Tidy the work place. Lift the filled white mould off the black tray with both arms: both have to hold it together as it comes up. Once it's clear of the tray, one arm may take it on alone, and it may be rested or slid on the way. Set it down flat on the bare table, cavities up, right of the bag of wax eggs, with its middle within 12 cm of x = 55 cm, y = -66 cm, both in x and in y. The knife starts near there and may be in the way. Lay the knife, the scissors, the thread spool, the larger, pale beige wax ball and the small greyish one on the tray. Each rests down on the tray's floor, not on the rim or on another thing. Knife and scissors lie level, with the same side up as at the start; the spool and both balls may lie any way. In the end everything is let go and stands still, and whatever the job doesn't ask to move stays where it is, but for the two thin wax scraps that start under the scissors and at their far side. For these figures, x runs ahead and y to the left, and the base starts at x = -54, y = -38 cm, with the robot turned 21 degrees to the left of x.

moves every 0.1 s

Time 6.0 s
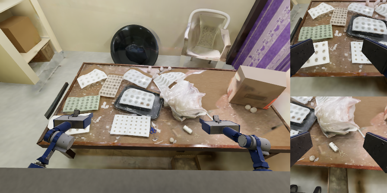C550 R600688361499569572600499502086e603635233 L409683369501566575600501497086e401635239 E500548

B518497498
B518497499
B518497499
B518497499
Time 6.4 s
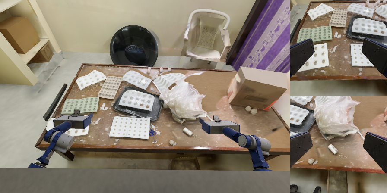C549 R600686364499569572600499503086e605632236 L409680370501566575600501498086e402633240 E500548

B519497499
B519497499
B519498499
B519498499
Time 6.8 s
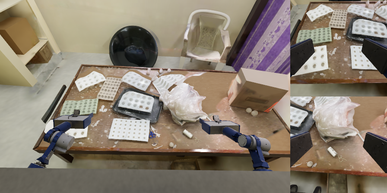C549 R597686365499569572600499502086e601633237 L406680372501566575600501497086e398633242 E500548

B518498499
B518497499
B518497499
B519497499
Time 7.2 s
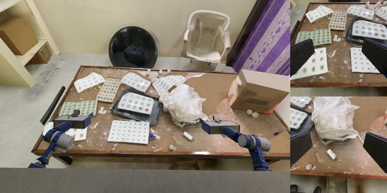C549 R601686364498569572600499503086e606633237 L410680371501566575600501498086e404633240 E500548

B519497499
B519497499
B519497499
B518497499
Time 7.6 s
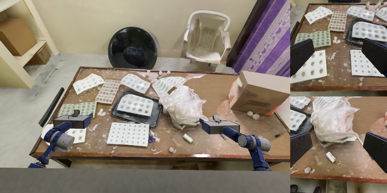C550 R598691363498569572600499503086e602638235 L407685369501566575600501498086e400638239 E500548

B518498499
B518498498
B518498498
B519497499
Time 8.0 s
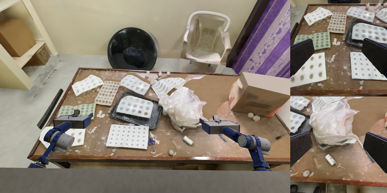C550 R599686362498569572600499503086e604633234 L408680368501566575600501498086e401633238 E500548

B519497499
B519497499
B519497499
B518497499
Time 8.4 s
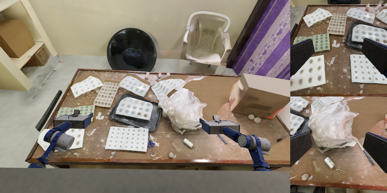C549 R597686362499569572600499502086e600633234 L406681370501566575600501497086e398633240 E500548

B518497499
B518497499
B518497499
B519498499
